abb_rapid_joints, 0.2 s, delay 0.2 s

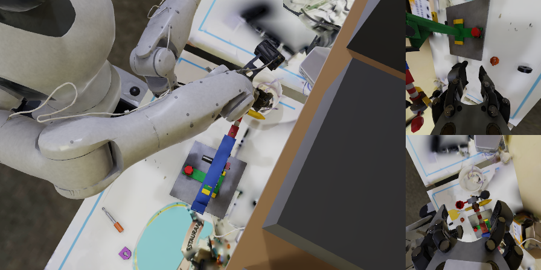R joints 34 -93 -35 -73 39 -10 36, 450 164 306, 12 55 -83, 93 -35 -10, 99. L joints 37 -52 -4 -128 72 2 -70, 306 26 141, 47 -31 -83, -88 -10 -47, 24. Camera 508 -254 1199, -13 26 -96, 90 44 0
T_ROB_R: MoveAbsJ [34.1,-92.7,-35.4,-73.3,39.1,-9.9,35.8], vmax, fine, tool0;
T_ROB_R: g_MoveTo 98.9;
T_ROB_L: MoveAbsJ [37.3,-51.6,-4.2,-127.6,72.0,2.2,-70.4], vmax, fine, tool0;
T_ROB_L: g_MoveTo 23.6;

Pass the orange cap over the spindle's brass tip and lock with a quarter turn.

T_ROB_R: MoveAbsJ [34.1,-92.8,-35.4,-73.2,39.2,-9.9,35.9], vmax, fine, tool0;
T_ROB_R: g_MoveTo 100.3;
T_ROB_L: MoveAbsJ [36.4,-52.8,-9.0,-119.4,53.2,-6.1,-69.4], vmax, fine, tool0;
T_ROB_L: g_MoveTo 23.4;
